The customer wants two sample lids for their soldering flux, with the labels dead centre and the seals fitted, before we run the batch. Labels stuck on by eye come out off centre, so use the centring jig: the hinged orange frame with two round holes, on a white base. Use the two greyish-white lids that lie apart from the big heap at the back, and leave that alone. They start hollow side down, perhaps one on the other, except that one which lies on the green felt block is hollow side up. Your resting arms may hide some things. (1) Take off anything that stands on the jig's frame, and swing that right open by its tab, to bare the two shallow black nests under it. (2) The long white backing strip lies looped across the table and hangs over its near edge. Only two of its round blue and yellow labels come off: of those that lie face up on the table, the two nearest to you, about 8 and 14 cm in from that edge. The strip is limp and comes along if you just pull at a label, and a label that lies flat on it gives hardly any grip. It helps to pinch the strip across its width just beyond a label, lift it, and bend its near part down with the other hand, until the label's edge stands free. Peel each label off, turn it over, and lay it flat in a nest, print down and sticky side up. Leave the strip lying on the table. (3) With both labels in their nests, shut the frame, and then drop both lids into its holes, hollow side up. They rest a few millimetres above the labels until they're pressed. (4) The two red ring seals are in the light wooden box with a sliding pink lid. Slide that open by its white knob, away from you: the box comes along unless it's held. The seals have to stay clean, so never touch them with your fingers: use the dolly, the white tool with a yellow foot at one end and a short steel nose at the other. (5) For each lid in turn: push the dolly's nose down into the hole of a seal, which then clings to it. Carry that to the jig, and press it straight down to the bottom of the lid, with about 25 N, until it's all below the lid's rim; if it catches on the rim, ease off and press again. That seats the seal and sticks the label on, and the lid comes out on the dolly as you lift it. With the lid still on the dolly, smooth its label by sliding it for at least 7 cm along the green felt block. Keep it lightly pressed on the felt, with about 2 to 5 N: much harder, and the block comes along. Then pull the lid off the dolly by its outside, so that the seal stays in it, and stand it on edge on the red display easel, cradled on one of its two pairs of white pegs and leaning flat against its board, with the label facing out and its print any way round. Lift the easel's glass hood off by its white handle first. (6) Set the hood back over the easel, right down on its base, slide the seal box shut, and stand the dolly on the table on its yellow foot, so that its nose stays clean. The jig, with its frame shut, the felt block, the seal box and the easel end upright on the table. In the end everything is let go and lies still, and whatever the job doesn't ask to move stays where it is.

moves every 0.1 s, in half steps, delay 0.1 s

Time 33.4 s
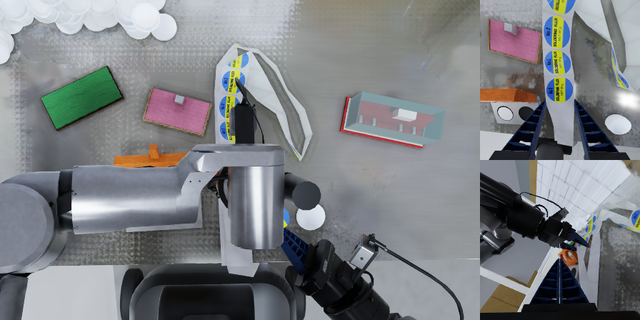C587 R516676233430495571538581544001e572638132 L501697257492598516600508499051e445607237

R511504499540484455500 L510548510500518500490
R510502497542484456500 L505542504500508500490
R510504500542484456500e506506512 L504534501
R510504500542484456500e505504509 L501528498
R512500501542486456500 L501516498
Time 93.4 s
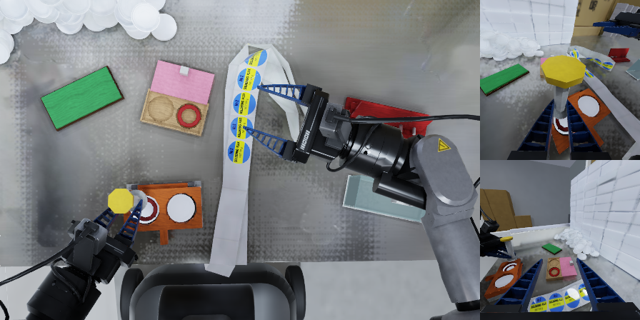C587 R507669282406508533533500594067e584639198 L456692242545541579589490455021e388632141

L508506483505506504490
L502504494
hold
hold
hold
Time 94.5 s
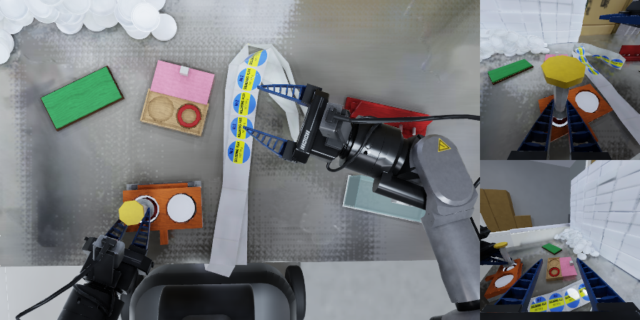C587 R507669282406508533533500594067e584639198 L458696239530540587595494469021e407636127

L496514499
hold
L500506500
L500512500
L497518495
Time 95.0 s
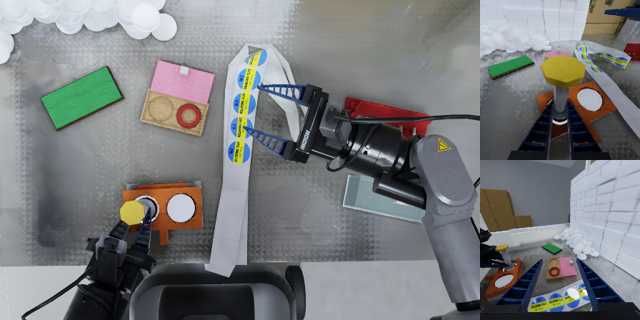C587 R507669282406508533533500594067e584639198 L458699239529540587596494471021e413638126

L495518493499498502490
L492518491496498502490
L491522488495498503490e494498501
L493518489
L493518489
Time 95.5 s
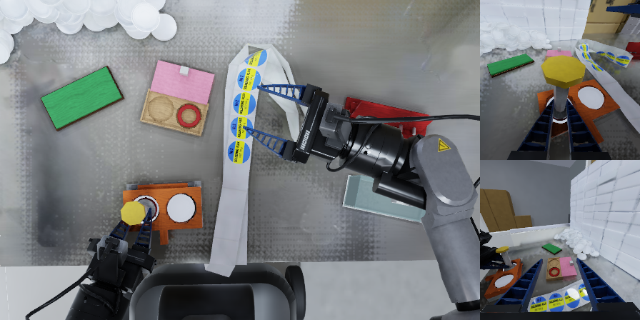C587 R507669282406508533533500594067e584639198 L457701239528540587596494472021e415638125

L493518489
L493518489
L493518489
L493518489
L493518489
L493518489
L493518489
L493518489
L493518489
L493518489
L493518489
L493518489
L493518489
L493512492
L495508496497500500490
L497506498
L500502500500500500490
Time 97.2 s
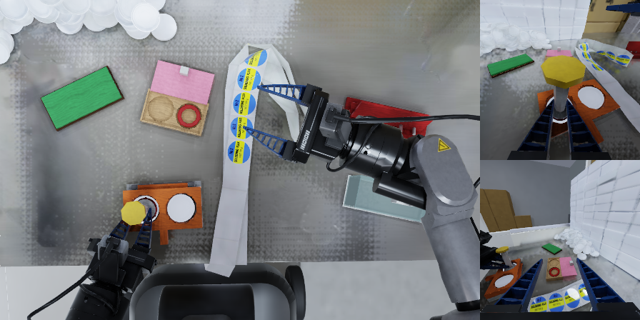C587 R507669282406508533533500594067e584639198 L457701239528540587596494471021e414638126

Le510500497
L500502500
L498502499501500498514
L498502499500500500512
L497502498500498500511e496498502
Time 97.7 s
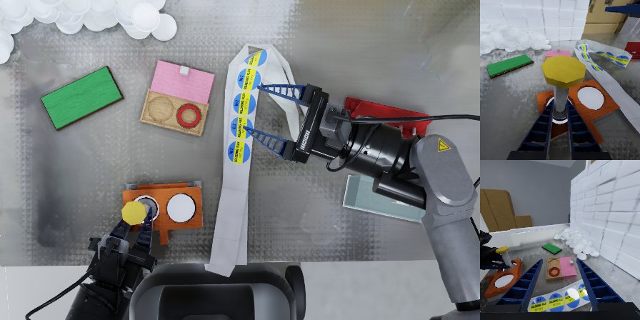C587 R507669282406508533533500594067e584639198 L457701239529540587596494471027e416639125

hold
hold
hold
L503502500499512502500
L503502500499524504500
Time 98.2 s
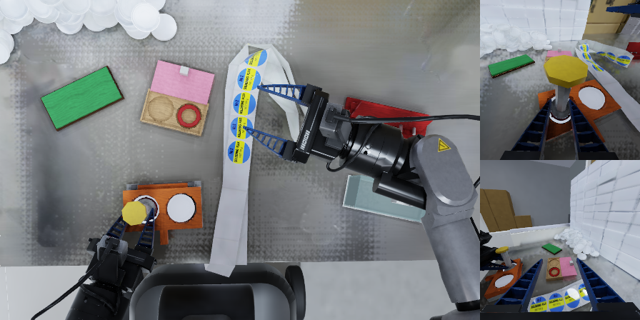C587 R507669282406508533533500594067e584639198 L457701239529539587595494470033e413638126

L502498504501532508500
L503498502502536507500
L502498504501532506500e434486552
L496500505501526506500
L500498503502514504500
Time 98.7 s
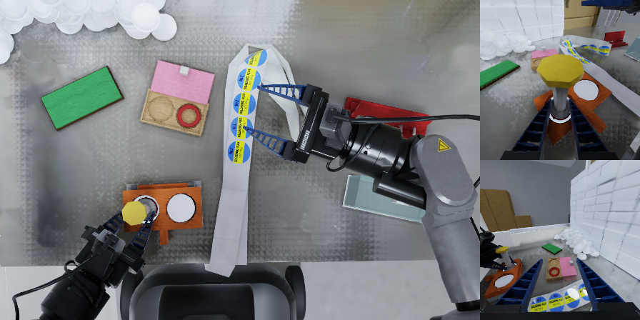C587 R507669282406508533533500594067e584639198 L458701239550541576584499446033e394635138

hold
hold
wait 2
L503500502
L503500505
L502498504500500500467
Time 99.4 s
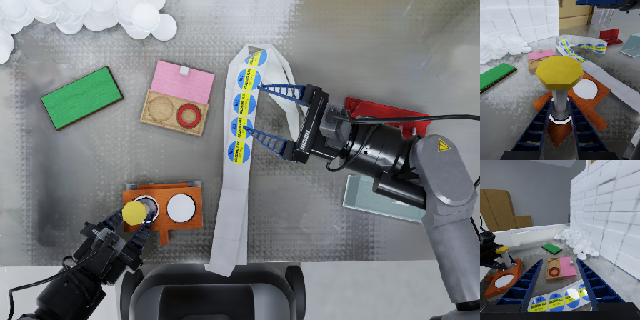C587 R507669282406508533533500594067e584639198 L458701239552542575582500443033e391635141

L500500500498500499467
L500500500498500499481
L500500500500500500481
L500500500500500500481
hold
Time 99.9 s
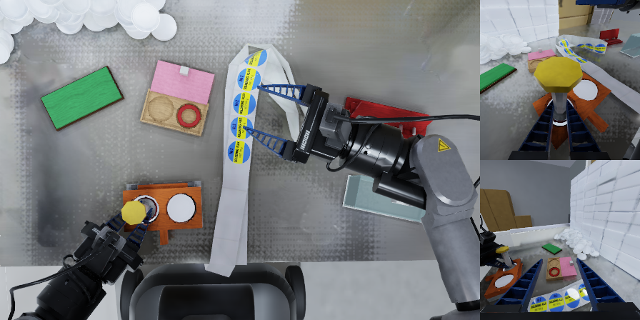C587 R507669282406508533533500594067e584639198 L458701239552542574582500443020e390634142

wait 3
L500494500
L500490500
L502476501
L502468501
L502468501
L503472500
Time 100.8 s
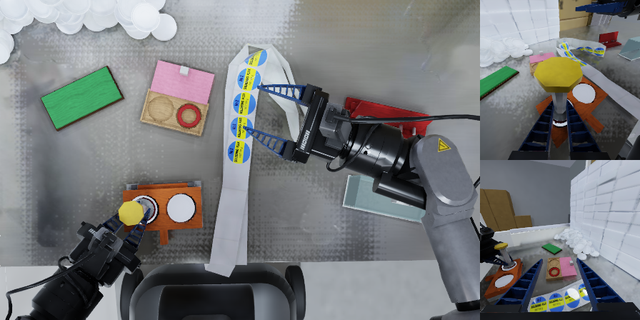C587 R507669282406508533533500594067e584639198 L458697239552542575582500443020e386632144

L503482500
L503492500
hold
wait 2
L502512501
L502524501
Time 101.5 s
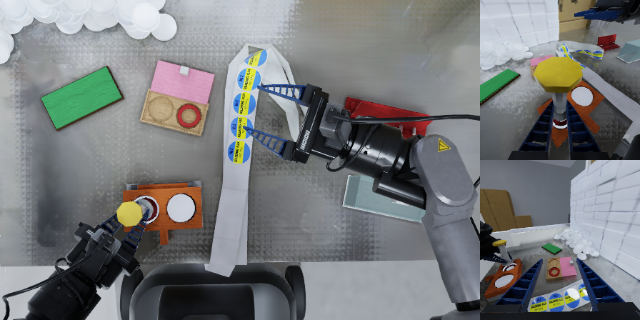C587 R507669282406508533533500594067e584639198 L459694239552542574582500443020e384629146

L499530502
L497528500
L497516500
L497506500
L499506502
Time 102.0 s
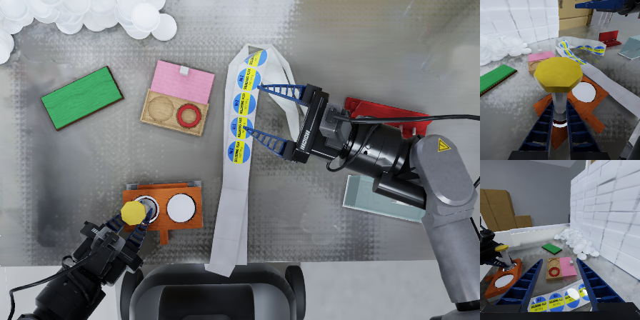C587 R507669282406508533533500594067e584639198 L459699239552542574582499443020e388633143

L499512502
L496514499
L494516498
L491520493498500503490
L487524490495498503490e496498502
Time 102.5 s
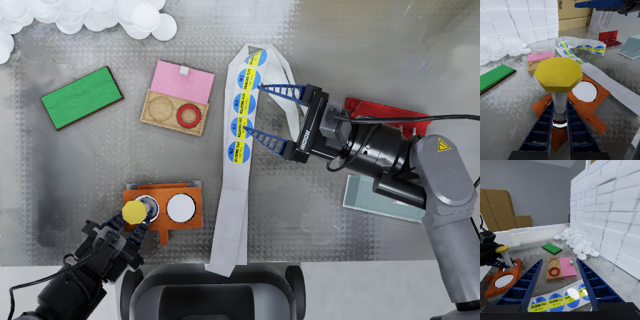C587 R507669282406508533533500594067e584639198 L459701240553541574582500442020e391635142

L487522490495498503490
L486526489493498505490
L486526489495498503490
L486526489495498503490e504500495
L486526489496498505490
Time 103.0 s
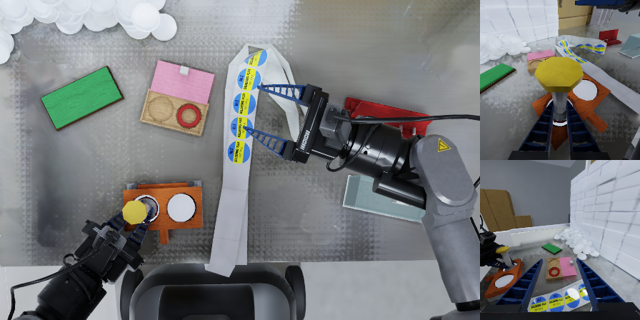C587 R507669282406508533533500594067e584639198 L459701240553542574582499442020e390635142

L486526489496498505490
L486526489495498503490
L486524489493498505490e493496502
L486524489493498505490
L486524489495498503490
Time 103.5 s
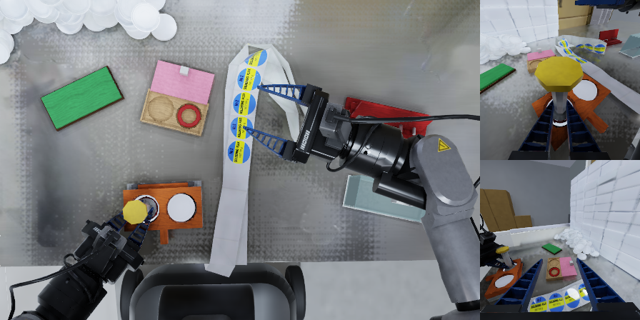C587 R507669282406508533533500594067e584639198 L459701240553542574582500442020e391635142

L486524489495498503490
L486524489496498505490
L486524489496498505490
L486524489495498503490
L486524489495498503490
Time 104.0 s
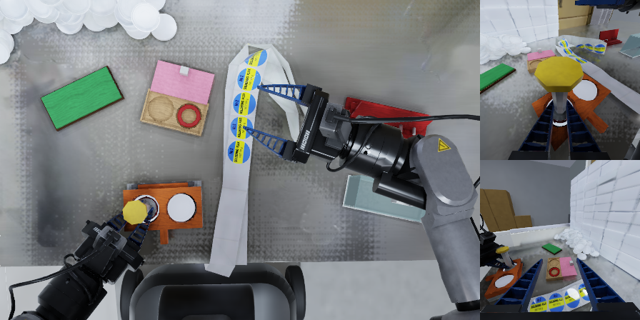C587 R507669282406508533533500594067e584639198 L459701240552541574582500442020e391635142

L486524489495498503490
L486524489495498503490
L489518491
L492510494498500503490
L497504498499500502490
L499498502500500500490
hold
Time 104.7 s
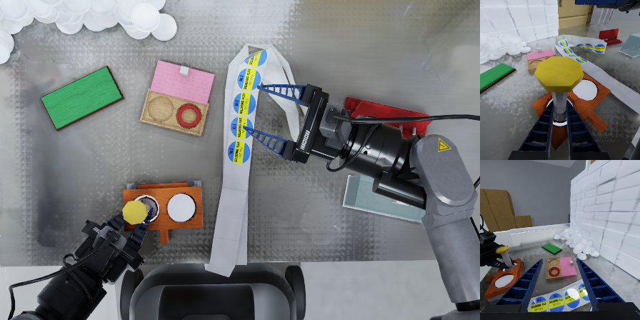C587 R507669282406508533533500594067e584639198 L459701239552542574582500442020e390635143

hold
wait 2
L500494500
L500490500
L503492500
hold
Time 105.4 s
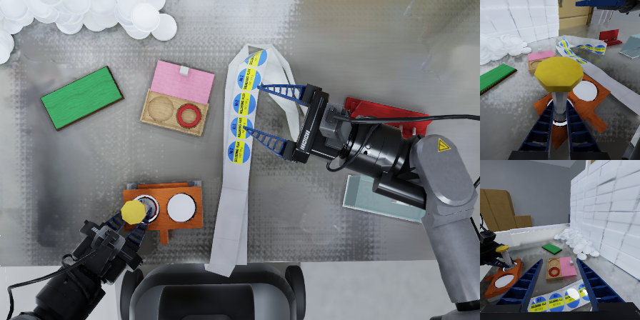C587 R507669282406508533533500594067e584639198 L459700240552542574582500443020e389634143

hold
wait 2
L500486500
L500472500
L501466498
L501468498
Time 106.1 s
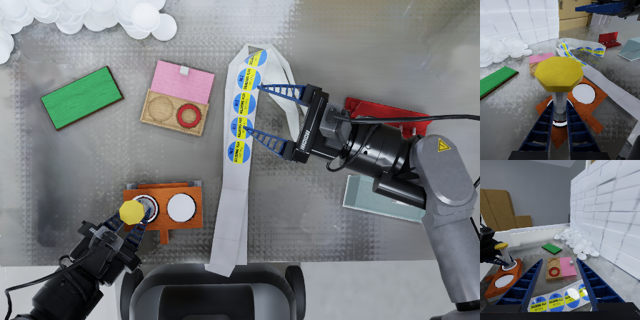C587 R507669282406508533533500594067e584639198 L459696240552542574582500443020e386631145

L501482498
L501494498
hold
hold
L498488503498496496490
L495474509496492489490
